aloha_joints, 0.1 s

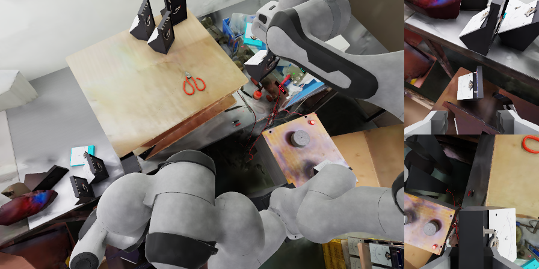R joints 28 -16 -32 -117 -11 103 -61, 481 -221 454, 0 -4 -100, 97 26 -1, 15. L joints 10 26 47 -133 -84 152 144, 273 611 126, 37 20 -91, 47 -88 0, 46. Camera 157 209 1014, 30 -15 -94, -45 -89 0
[0.182, 0.457, 0.817, -2.321, -1.469, 2.652, 2.521, 0.59, 0.492, -0.280, -0.564, -2.041, -0.195, 1.796, -1.061, 0.19]

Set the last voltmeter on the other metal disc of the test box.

[0.182, 0.457, 0.817, -2.321, -1.469, 2.652, 2.521, 0.60, 0.391, -0.602, -0.561, -2.308, -0.309, 1.770, -1.200, 0.00]
